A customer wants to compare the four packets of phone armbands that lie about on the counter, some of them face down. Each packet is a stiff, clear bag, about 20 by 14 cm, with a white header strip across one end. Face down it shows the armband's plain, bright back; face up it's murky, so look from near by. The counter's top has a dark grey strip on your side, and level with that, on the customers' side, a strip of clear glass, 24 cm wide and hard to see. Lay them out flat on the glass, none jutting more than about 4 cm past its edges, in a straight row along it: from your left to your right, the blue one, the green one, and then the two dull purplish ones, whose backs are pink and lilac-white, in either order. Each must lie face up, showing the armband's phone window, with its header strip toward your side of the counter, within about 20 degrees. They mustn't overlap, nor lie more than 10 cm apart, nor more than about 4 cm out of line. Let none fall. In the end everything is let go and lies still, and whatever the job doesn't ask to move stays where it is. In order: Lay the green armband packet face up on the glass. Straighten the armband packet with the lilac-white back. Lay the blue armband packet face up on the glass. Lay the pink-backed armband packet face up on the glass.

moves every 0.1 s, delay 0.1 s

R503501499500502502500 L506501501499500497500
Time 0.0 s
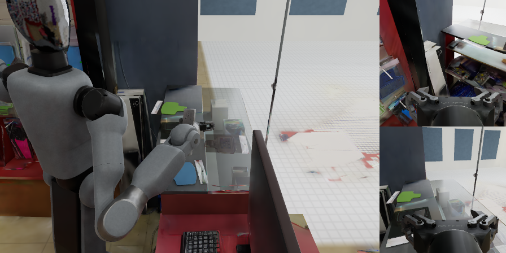C529 R514656542522524595598499478102e450664398 L332658615560562551564501423102e262623494

R506502499501503503500 L513502502498499494500
R512504498503506505488e501494495 L524504505496498490495e496493508
R517507496503509508488e501492493 L534505506495498486495e494490512
R522513494503512511479 L545509506492500482490
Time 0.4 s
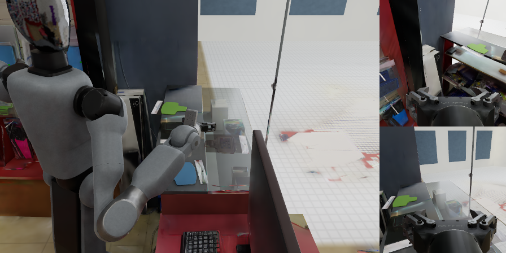C529 R518657541527522594596505471096e450664398 L340658617566556550566490425100e261624497

R526512493505514512485 L554510507490500477493
R529512493506515514477e494508506 L558510510487500475488e494507539
R530512493507516514484e499504504 L560511511485501474492e493500548
R529514493504516512477 L559514511483504476488
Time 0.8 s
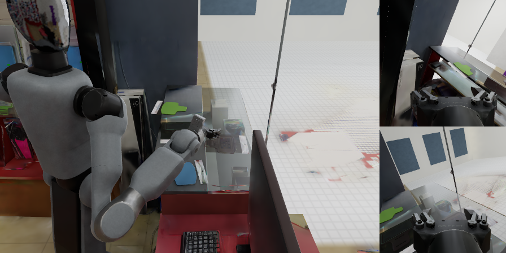C529 R529661538542522588585525454071e447667401 L363659620582537543556457429088e260627510

R529514494504516512484 L558514511481505477492
R528510496502516512476e510512515 L557515515480504481488
R527511496499517512483e521507513 L556518515480504485491
R524508498495516510476 L556519516480504490487
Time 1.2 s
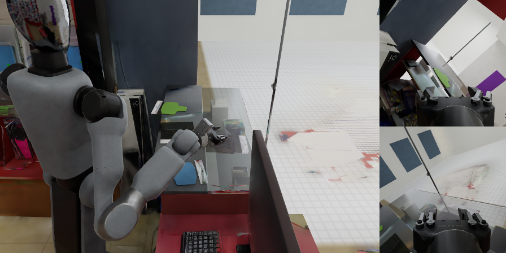C529 R542667535558528576565541436045e448672407 L388661625594518529532424443075e261628536

R522506500495516511483 L551519513482505495491e523468580
R512499503498508506490e527501511 L531515511488503499495e518477553
R512500504498508506484e534493506 L525517514489500501492
R511506498496507504486 L523513511490500501492
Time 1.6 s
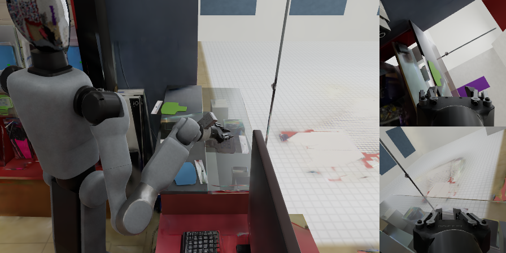C529 R550670534567541562545544423023e458676415 L406666630596517521524411461064e269623562

R513503502497508506490 L538511512487502501494e524557506
R516507498496511508493e535493513 L550515519482501502491e537568512
R516502501497510507495e541487510 L558515521481500501492
R512503500497507505490 L552518521483500501489
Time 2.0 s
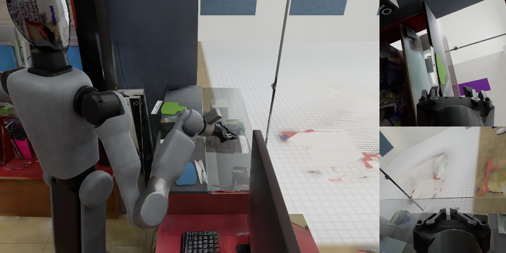C529 R556673533570551550529544415008e470675420 L423673635596524515526405482054e280643566

R509502501499505504494 L548523519485500502493
R504501501500503502500e514490498 L538522517488499502493e537515522
Re513487491 L531519513491499501500e529505520
L518518509495499502500
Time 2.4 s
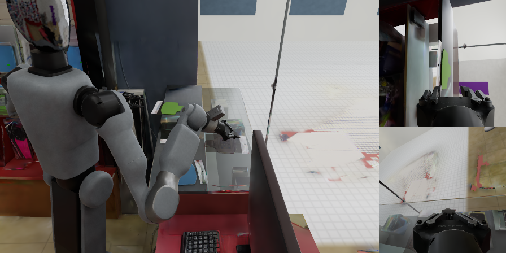C529 R559673533570555545522544413000e477672422 L442680642596528509528404501044e298656574

R499502500 L511515505497499501500
L504508504
Re503495496 L502504502e501497504
Re503495496 Le499495504
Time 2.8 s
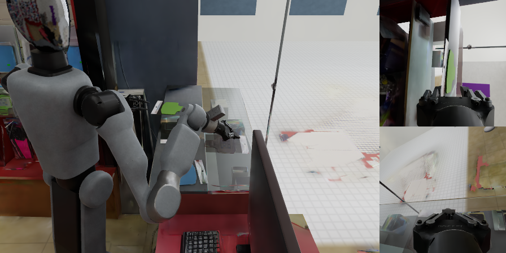C529 R559673533571555545522544413000e478670421 L446684644595529509529404505043e303657577

hold
hold
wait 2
L502506502501500494500
L505512504502500488500
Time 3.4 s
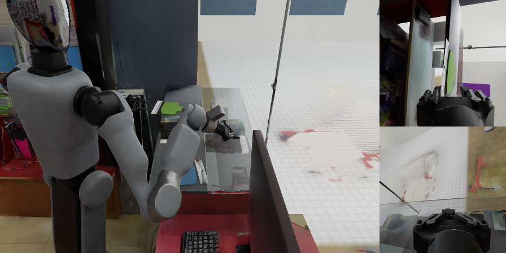C529 R559674533570555545522544413000e479669420 L447684644596527509527404504043e304657578

L511524504500500486494
L516525507500500485494e534516505
L521518507500500491485e532507511
L523512508501500498488
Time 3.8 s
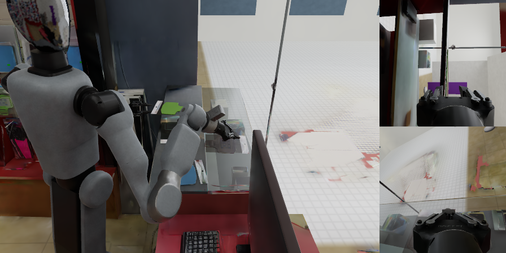C529 R559674533570555545522544413000e479669420 L452689645599507509506400503036e313664577

L521501506501500498487
L516502503500500498493
L507503501500500500475e504493509
L502500500500500500478e498489510
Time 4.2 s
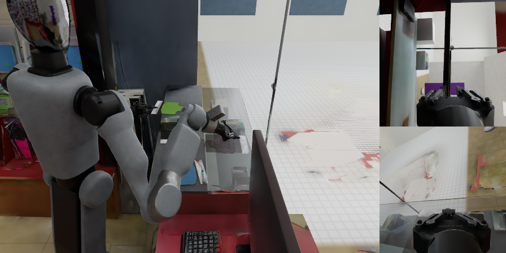C529 R559674533570555545522544413000e479669420 L459691647600504509504400502023e321665579

L500500499500500501488
L502500498
L502499497
L501500498
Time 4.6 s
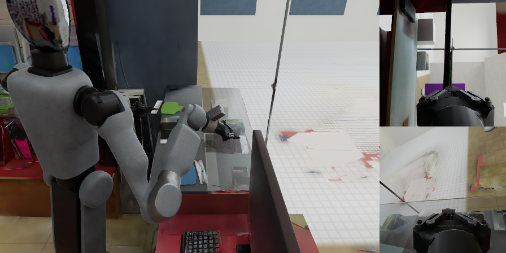C529 R559674533570555545522544413000e479669420 L459691648599504510504400502003e321662582

hold
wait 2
L503495499501500500499
L505489500
L513478497508501500499
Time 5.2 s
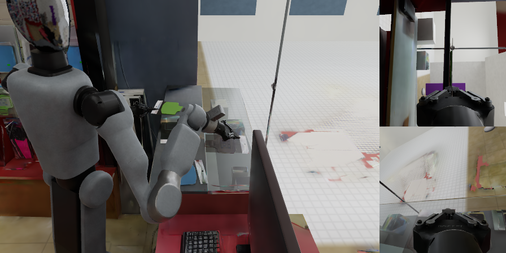C529 R559674533570555545522544413000e479669420 L460690647599505509505400502003e321662582

L520469495515502500499
L531461487525504500499e509486515
L538458483533505501499e513485516
L544457478540506501499
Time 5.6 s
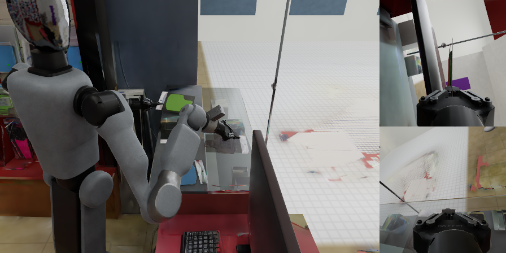C529 R559674533570555545522544413000e479669420 L469680643600505507506404473003e323659586

L547457477544505500499
L548458474545505499499
L547457474545506498499
L546465475544506498499e534492509
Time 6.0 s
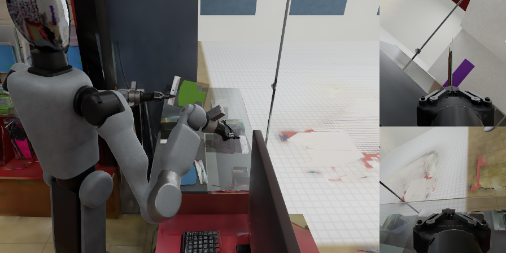C529 R559674533570555545522544413000e479669420 L488666633600502502503440420003e333653592

L546473478545504498499e536493507
L544489481544504500499
L543499482544504502499
L543514482544505503499
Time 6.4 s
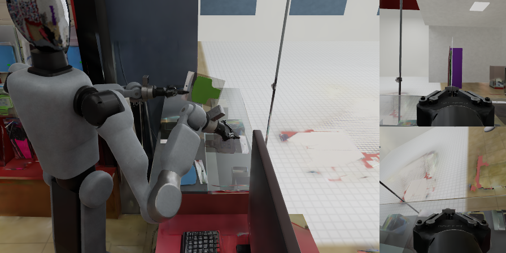C529 R559674533570555545522544413000e479669420 L506660623600502496496504400003e347648595

L543522481543506504499e543489500
L542526483544507504499e546489496
L542523485543509502499
L537526487543510500499
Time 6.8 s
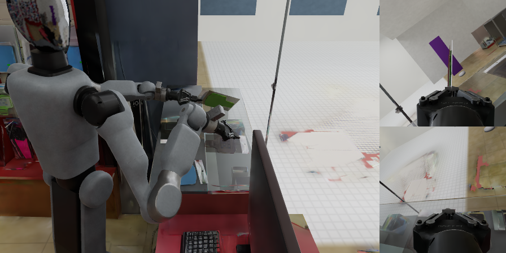C529 R559674533570555545522544413000e479669420 L523670615599511489484564425003e364643596

L532531491544510499499
L521533497538508498499
L514529500533507497499
L506524504523504497499
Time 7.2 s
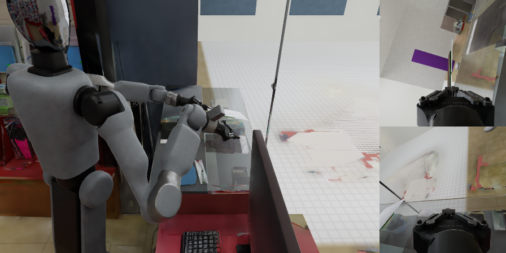C529 R559674533570555545522544413000e479669420 L535682611597516483480595477003e381637592

L502517505515502498499
L499508504507500499499
L500503502
L500499500
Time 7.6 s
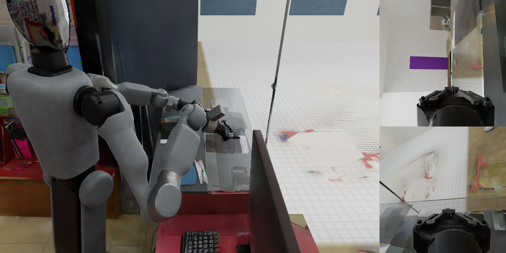C529 R559674533570555545522544413000e479669420 L536688613597517484482598496003e385637590

hold
hold
L501502500
L501504500
L502508501501501502514
